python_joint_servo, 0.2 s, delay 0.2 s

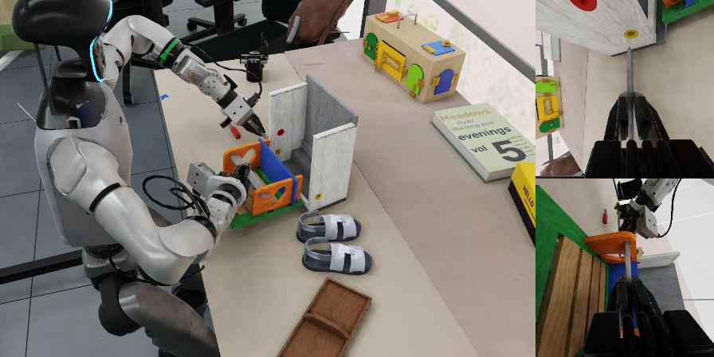R joints -55 -60 83 -17 -16 -1 -17, 276 18 93, 44 88 -20, 28 8 96, 6. L joints -69 80 -90 -9 -34 17 -9, 344 198 50, 63 -25 -73, -77 -24 -59, 8. Camera 159 -756 767, 16 73 -67, 98 -21 0
right.servo_j([-0.952, -1.049, 1.444, -0.300, -0.285, -0.015, -0.299])
right.gripper.move(0.006)
left.servo_j([-1.208, 1.396, -1.565, -0.153, -0.598, 0.298, -0.159])
left.gripper.move(0.008)

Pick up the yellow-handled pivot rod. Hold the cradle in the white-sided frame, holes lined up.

right.servo_j([-0.960, -0.994, 1.443, -0.235, -0.321, 0.001, -0.330])
right.gripper.move(0.000)
left.servo_j([-1.230, 1.376, -1.559, -0.182, -0.606, 0.361, -0.159])
left.gripper.move(0.000)
